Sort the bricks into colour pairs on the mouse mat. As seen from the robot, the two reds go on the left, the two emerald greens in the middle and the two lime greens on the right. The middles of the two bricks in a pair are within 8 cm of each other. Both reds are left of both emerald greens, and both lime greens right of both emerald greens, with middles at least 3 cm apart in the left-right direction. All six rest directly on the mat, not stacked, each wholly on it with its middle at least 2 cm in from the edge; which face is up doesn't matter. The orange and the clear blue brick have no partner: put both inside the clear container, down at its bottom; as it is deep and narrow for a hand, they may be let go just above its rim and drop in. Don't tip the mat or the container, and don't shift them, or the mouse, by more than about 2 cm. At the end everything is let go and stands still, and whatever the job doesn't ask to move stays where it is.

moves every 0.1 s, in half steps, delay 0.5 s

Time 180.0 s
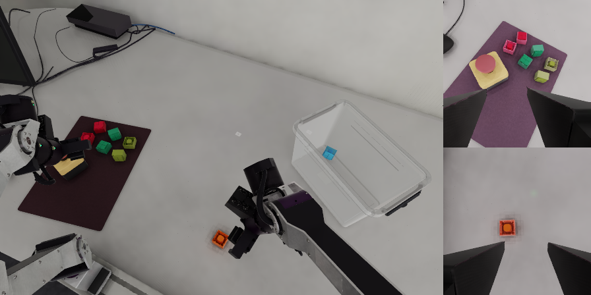C558 R507664298470593520554499584053 L403649340485587548596501529052

R496502497
R498502496
R498502496
R498502496
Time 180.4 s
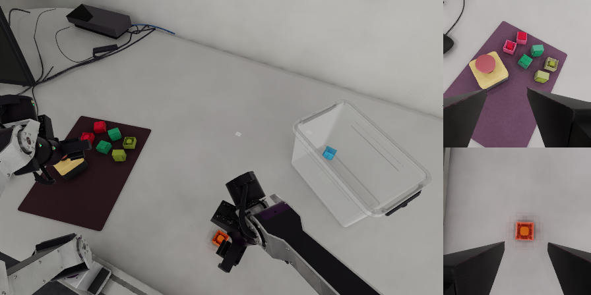C558 R503667295470594517549500587053 L403649340485587548596501529052

hold
hold
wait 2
R493518503
R488536508500504500500
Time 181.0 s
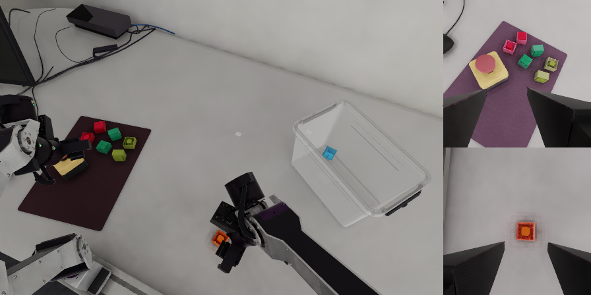C558 R503667294470594517549500587053 L403649340485587548596501529052

R484560508
R482574509499506498500
R486566507
R490552503
R495532504
R495520504
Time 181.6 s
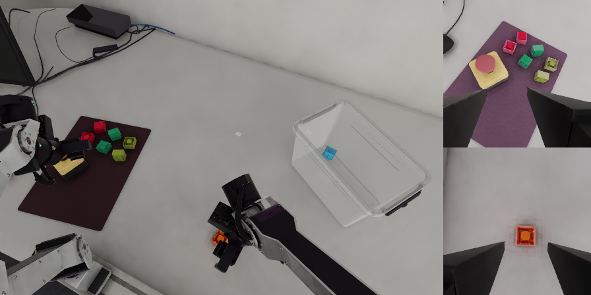C558 R501671296469593518550500587053 L403649340485587548596501529052

R499508503499500498460
R501502502499500498460
R502498504500500500460
R504496503500502500470
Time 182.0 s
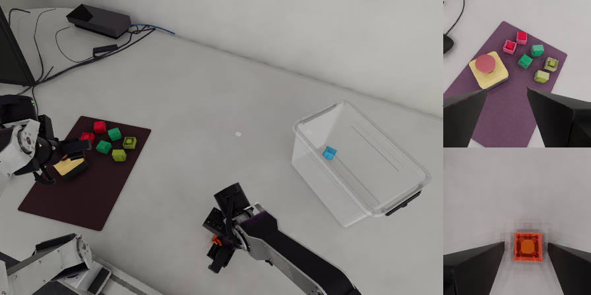C558 R498682297470594518551500586053 L403649340485587548596501529052

R507478501500502500470
R508460498502500499470
R509438500
R509424505
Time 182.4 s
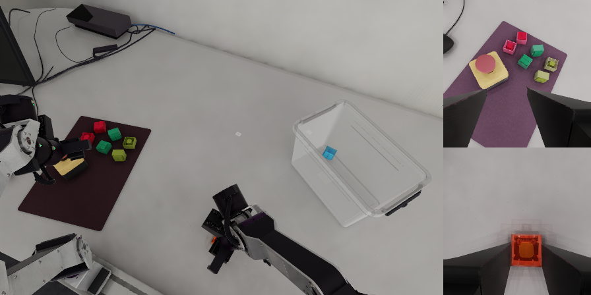C558 R498684297470594517551500586031 L403649340485587548596501529052

R506434508
R504450509
R503472507
R505488506
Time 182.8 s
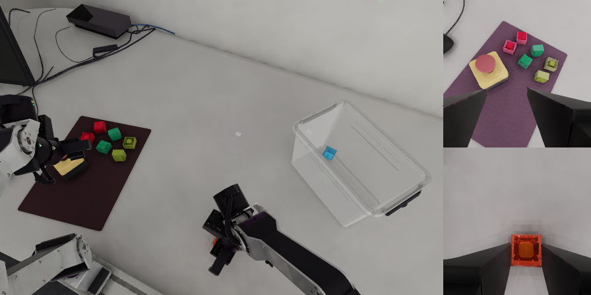C558 R499681295471595515551502586030 L403649340485587548596501529052

R503494507
R503494507
R503494505
R503496505
